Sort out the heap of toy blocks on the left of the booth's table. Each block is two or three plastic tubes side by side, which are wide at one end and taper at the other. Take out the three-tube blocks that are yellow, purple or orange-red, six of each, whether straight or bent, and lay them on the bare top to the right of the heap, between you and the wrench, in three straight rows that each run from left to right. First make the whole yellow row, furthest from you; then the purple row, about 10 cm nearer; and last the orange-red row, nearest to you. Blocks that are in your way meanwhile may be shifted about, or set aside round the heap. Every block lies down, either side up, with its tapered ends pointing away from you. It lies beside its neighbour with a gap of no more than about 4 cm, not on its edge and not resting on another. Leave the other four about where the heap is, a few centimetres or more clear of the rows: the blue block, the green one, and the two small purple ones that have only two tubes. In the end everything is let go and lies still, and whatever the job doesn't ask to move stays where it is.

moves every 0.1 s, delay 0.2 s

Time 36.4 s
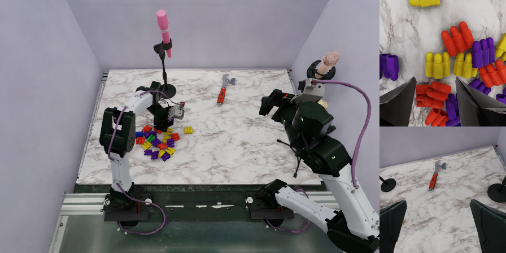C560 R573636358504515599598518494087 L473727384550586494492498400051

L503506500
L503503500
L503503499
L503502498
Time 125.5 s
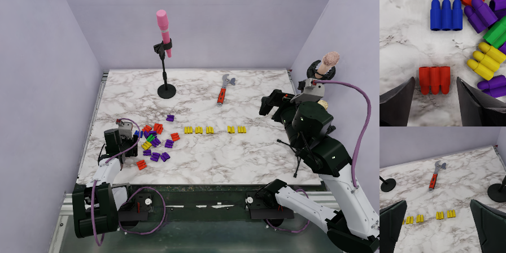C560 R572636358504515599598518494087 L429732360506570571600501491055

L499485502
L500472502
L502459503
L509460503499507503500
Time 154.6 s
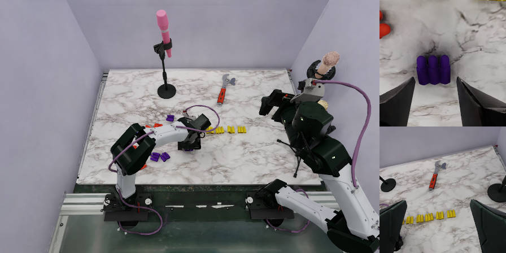C560 R572636358504515599598518494087 L499734359498594534600501502055

L503483502
L501469506
L498456510
L490458521499503499506
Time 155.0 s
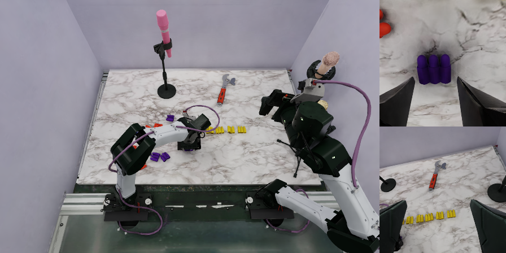C560 R572636358504515599598518494087 L499732359497594534600502502055

L479466529498504499506
L470473535497505499500
L478480524498505499500
L483484525498507499500
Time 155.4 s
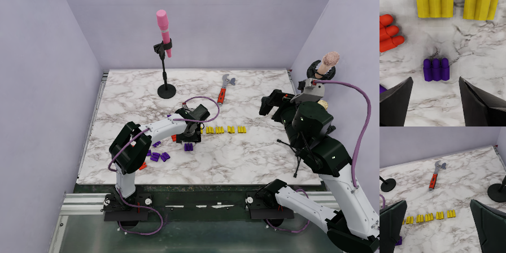C560 R572636358504515599598518494087 L495725367498594533600501502060

L485489527497509499500
L483490535497510498500
L484494531497507498500
L482497529496507499500
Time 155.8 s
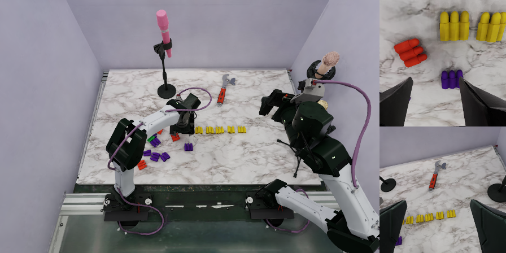C560 R572636358504515599598518494087 L490722376501595532600500498060

L484497529496509499500
L484496535496510498500
L486496528497508498500
L482498528497507499500
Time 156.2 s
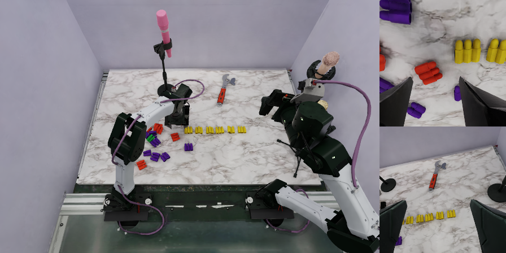C560 R572636358504515599598518494087 L485722386503595530600499493060

L483499528496508499500
L483499535496509498500
L486499528497508498500
L485506520497506498500
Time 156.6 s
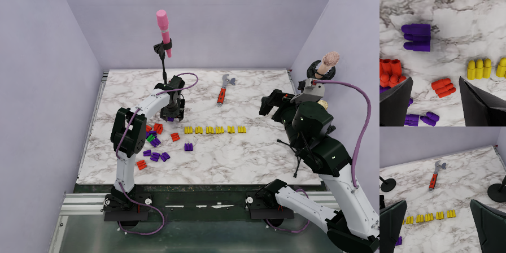C560 R572636358504515599598518494087 L479723397504596528599499489060

L489510513497506498500
L494512513498505498500
L499513511499504498500
L501511509500503498500
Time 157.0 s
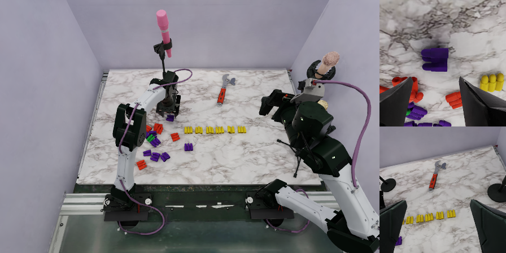C560 R572636358504515599598518494087 L474727402504597525599499486060

L502505509502502497500
L502505509502502497500
L501507507501501497500
L500509504
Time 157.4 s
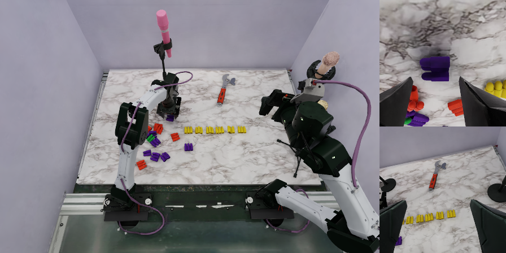C560 R572636358504515599598518494087 L474730403505597525599499484060

L500511503
L499512502
L499511502
L500510502
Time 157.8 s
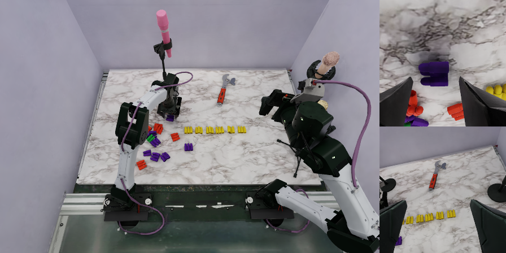C560 R572636358504515599598518494087 L475732403505597525599499484060

L500508502
L500506503
L500504502
L499504501
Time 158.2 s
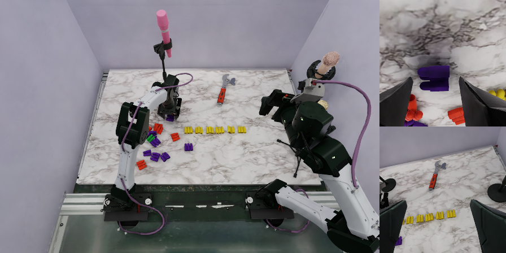C560 R572636358504515599598518494087 L475734404505597525599499484060

L499504501
L499504501
L499503501
L499502501
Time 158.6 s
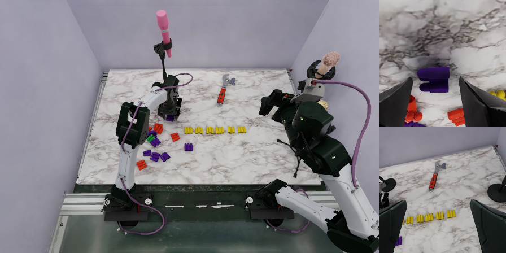C560 R572636358504515599598518494087 L475734404506597525599498484060

hold
hold
hold
hold
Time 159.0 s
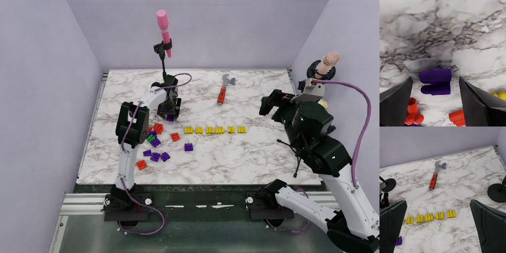C560 R572636358504515599598518494087 L475735404507597525599497484060

L500500500500500500461
L500500500500500500461
L500500500500500500471
L500499500500500500486
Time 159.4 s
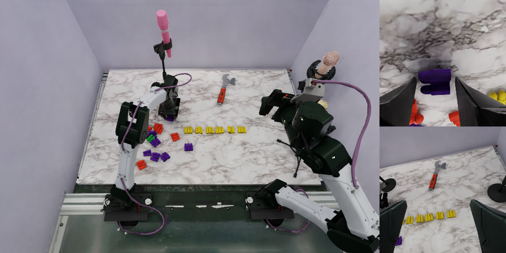C560 R572636358504515599598518494087 L475735404507597525599497484036

L500499500500500500486
L500499500500500500486
L500495500
L500491500
L500484500
L500477500
L509466496500505499490
L518457494501510498490
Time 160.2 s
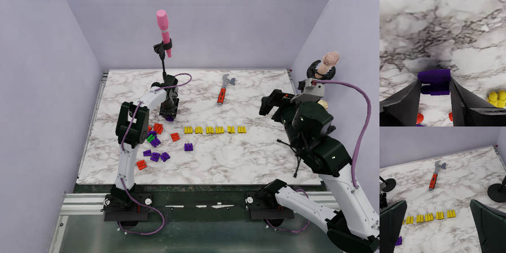C560 R572636358504515599598518494087 L474734403507597524599497484036

L530460487501514497490
L540465481501517497490
L547470476500519496490
L551472475501520495490
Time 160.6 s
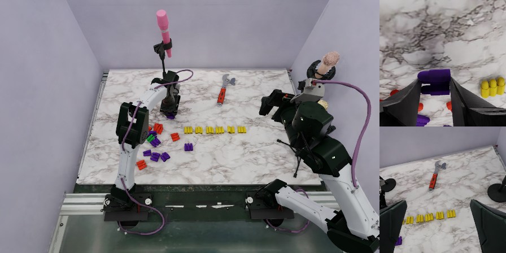C560 R572636358504515599598518494087 L481728401511597521596495473036

L550472479503520494490
L544476482503518494490
L544477482504519493490
L546477483505519492490
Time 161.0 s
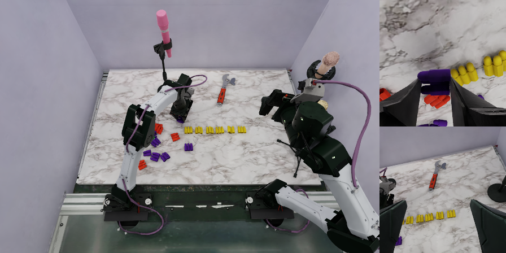C560 R572636358504515599598518494087 L493727395517597518590492457036

L543477485505518493490
L547478485506519492490
L549477486507520491490
L545479489506518491490
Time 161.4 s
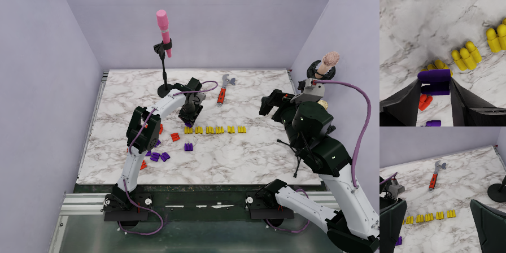C560 R572636358504515599598518494087 L504726389523596514581489442036

L548481488507519490490
L550483488507519490490
L545486489506517491490
L548487486506518491490
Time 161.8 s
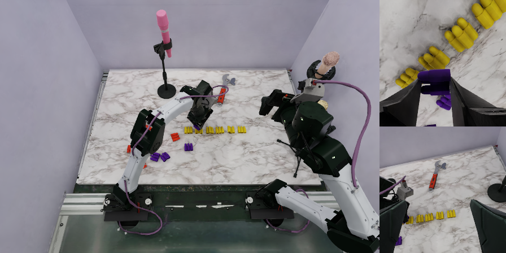C560 R572636358504515599598518494087 L515724384531594513569487429036

L550489486507519490490
L546490488507518490490
L549489486507518490490
L551488486508519489490
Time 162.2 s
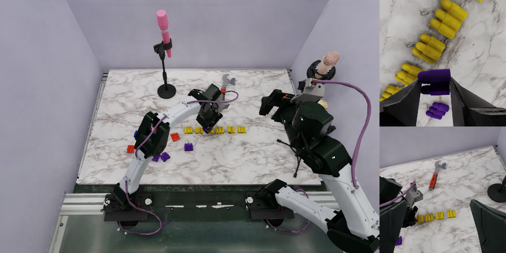C560 R572636358504515599598518494087 L526724379538592511555486418036

L549487488508517490490
L551487485508518489490
L553487484508518489490
L550487485508517489490
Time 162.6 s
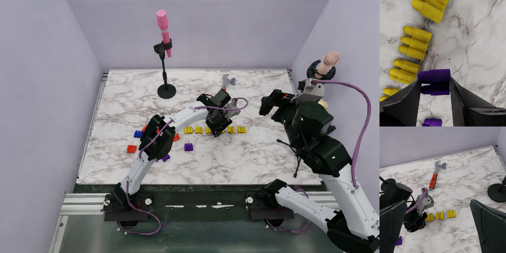C560 R572636358504515599598518494087 L538724374545589508541488409036

L552486484509517489490
L553486483509517488490
L552486484509517488490
L554488483509517488490
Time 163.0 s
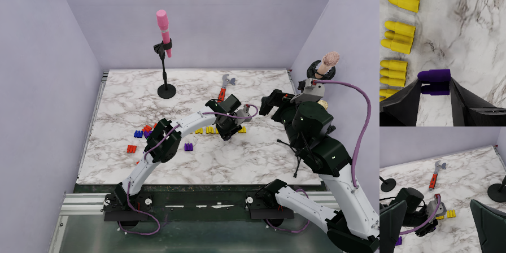C560 R572636358504515599598518494087 L550725369551586506525492404036

L552490483509516488490
L544490486507513490490
L537495487506511490490
L533496491506509491490
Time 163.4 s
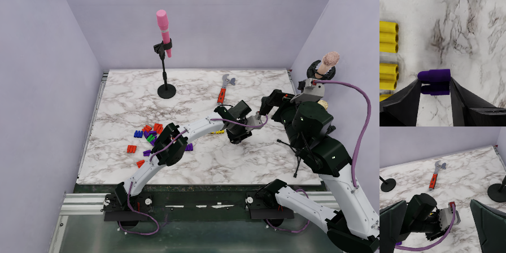C560 R572636358504515599598518494087 L563727364558582503510497401036

L527496493505507491490
L522500495504505493490
L517502495502504494490
L513502495501503495490
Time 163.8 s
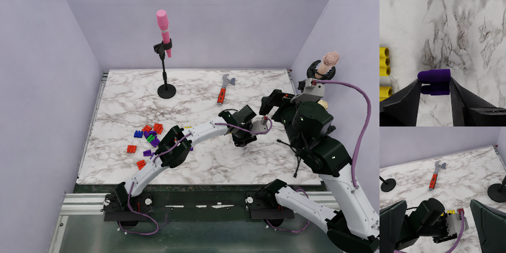C560 R572636358504515599598518494087 L567728363561579503505500400036

L510505494501503496490
L509506494500502497490
L509505494500502497490
L510503494500502497490
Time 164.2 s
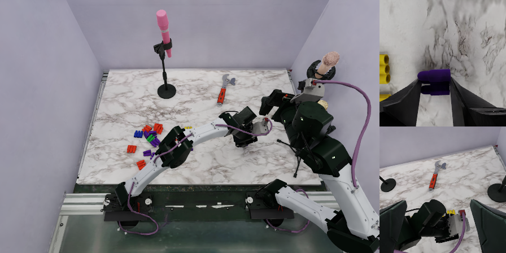C560 R572636358504515599598518494087 L568731363562578504505501400036

L510503494500502497490
L509504494500502497490
L508504493500502497490
L508502493500502497490
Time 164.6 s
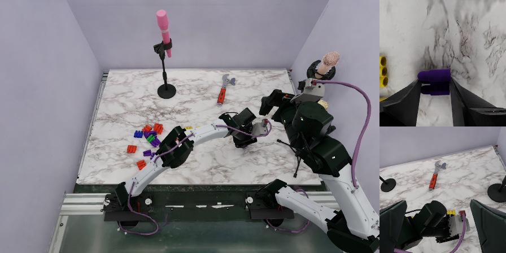C560 R572636358504515599598518494087 L569732363562578504505501400036

L509498493500502497490
L508497493500502497490
L507498493500502498490
L508498493500502498490
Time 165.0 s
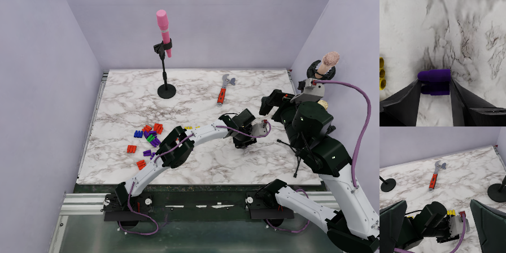C560 R572636358504515599598518494087 L569733363563578504504501400036

L506498493
L505498494
L503498497
hold
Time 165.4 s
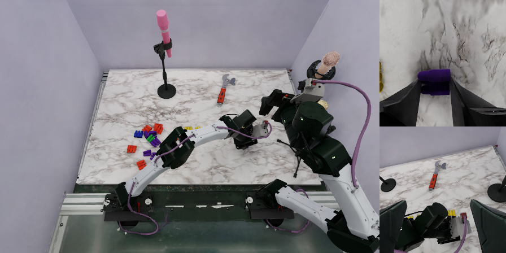C560 R572636358504515599598518494087 L571733362564577503503502400036

L500499502
L499499502
L499499502
L499499502
L499499502
L499499502
hold
L500499501500500500517
L500499500500500500517
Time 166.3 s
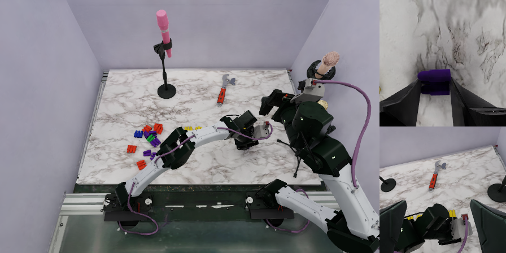C560 R572636358504515599598518494087 L571733361564577502502501400036

L500499500500500500515
hold
L502491501
L503483502
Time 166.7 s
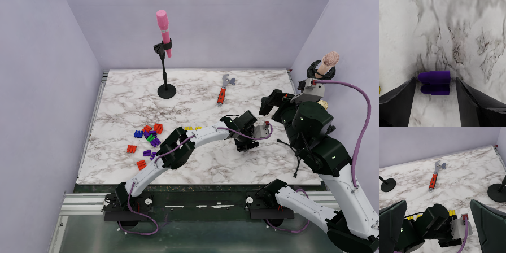C560 R572636358504515599598518494087 L571733361564577502502501400052

L499470502
L492461501501501501500
L474468498501503504518
L460472499503505506518
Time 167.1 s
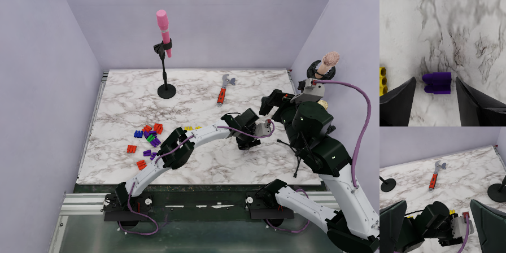C560 R572636358504515599598518494087 L572728362565576503502502400052

L450469501505506506513
L459464503506505502500
L462464505507507501500
L461470504508508502500
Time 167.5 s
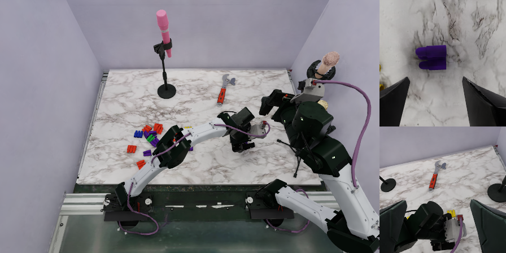C560 R572636358504515599598518494087 L559727361557582500498502400069

L454479502507510504500
L448482502507510506500
L447481503508511506500
L447479503508511506500
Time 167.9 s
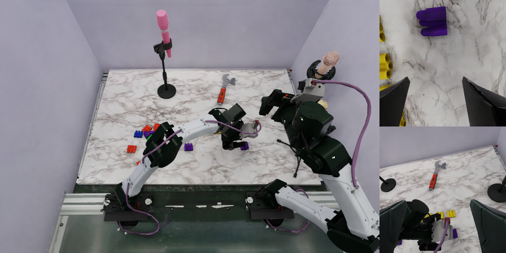C560 R572636358504515599598518494087 L548725362553584500491505401069

L447480502508512507500
L447481501508512507500
L445484501507512508500
L443486501507513509500
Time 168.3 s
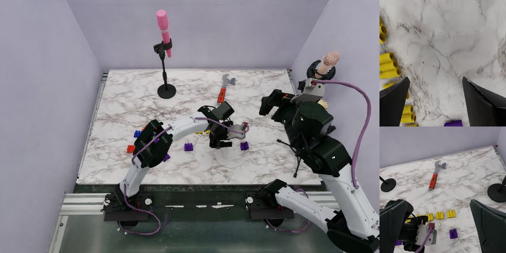C560 R572636358504515599598518494087 L534724363548588499482509402069

L443487501507513510500
L442488501507513510500
L441489500507513511500
L440489499506513511500
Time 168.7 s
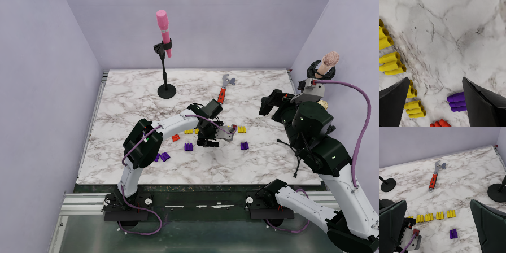C560 R572636358504515599598518494087 L520723364542591498471511405069

L440489499506513511500
L455490498505511509500
L455490497504511509500
L453491497504512510500
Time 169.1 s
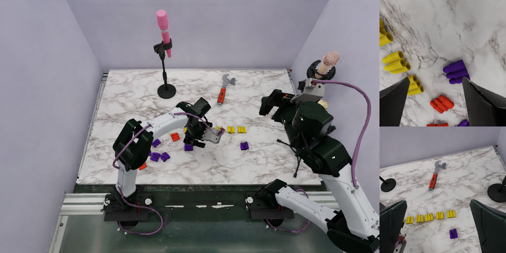C560 R572636358504515599598518494087 L505722365535594498460512409069

L443493496503512511500
L452492496503509510500
L452491495502510510500
L452492494502511510500
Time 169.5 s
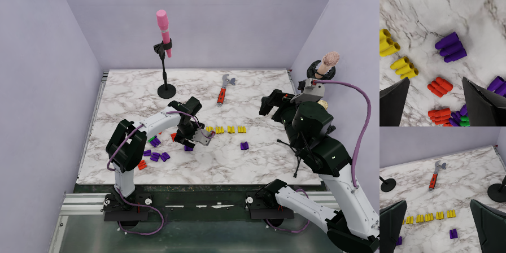C560 R572636358504515599598518494087 L494722366529596498452512413069

L445493493502512511500
L438493493501512512500
L438493494501512512500
L444494492501513511500
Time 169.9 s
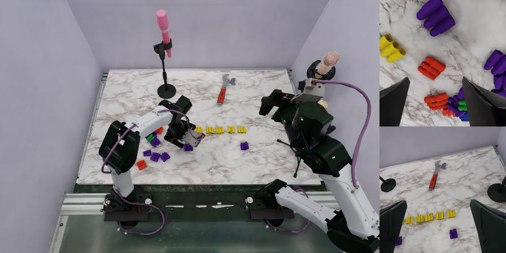C560 R572636358504515599598518494087 L483722367523597498445512418069

L455495490500511510500
L462497489499510509500
L467499490499509508500
L468501489498508507500
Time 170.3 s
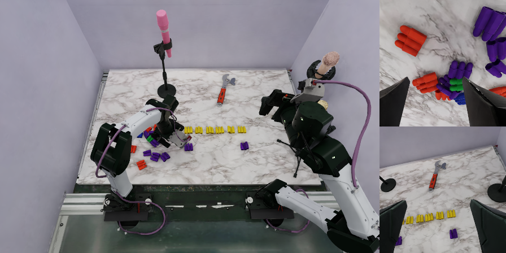C560 R572636358504515599598518494087 L471721368517599499437510423069

L470501489498506507500
L475498490499506506500
L478497490499505506500
L479497490499504506500
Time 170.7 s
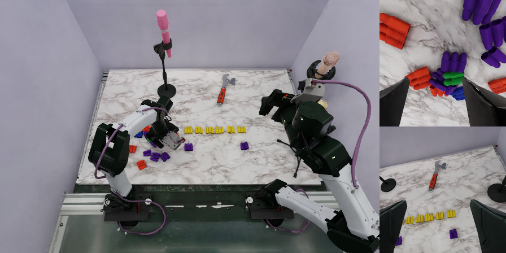C560 R572636358504515599598518494087 L465723369514599497433507426069

L479497490499504506500
L479498490499503505500
L481497490499503505500
L485496490499502504500
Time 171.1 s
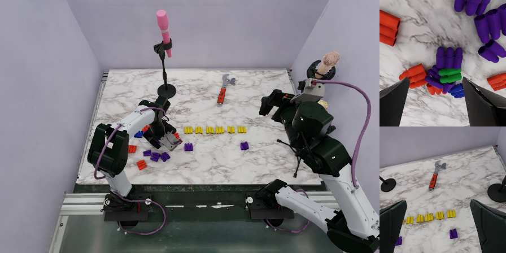C560 R572636358504515599598518494087 L462724368512599497431506428069

L488495491500502504500
L489494491499502504500
L490494491499502504500
L490494492499501504500
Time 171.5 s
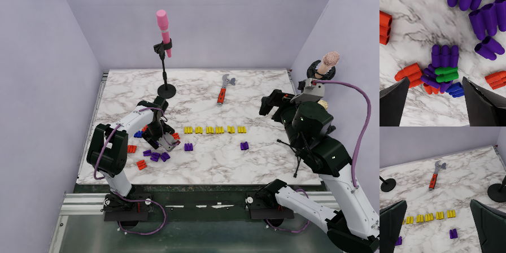C560 R572636358504515599598518494087 L460725368511599496430505428069

L491495491499501503500
L492497491498500503500
L494500492498500502500
L497501495
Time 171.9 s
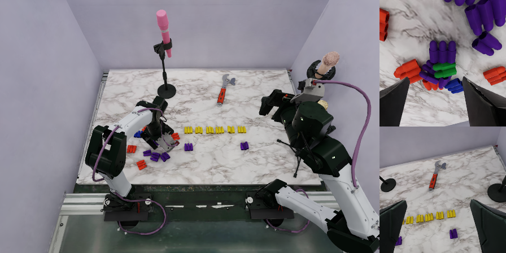C560 R572636358504515599598518494087 L459723367509600498429505429069

L499502498
hold
hold
hold
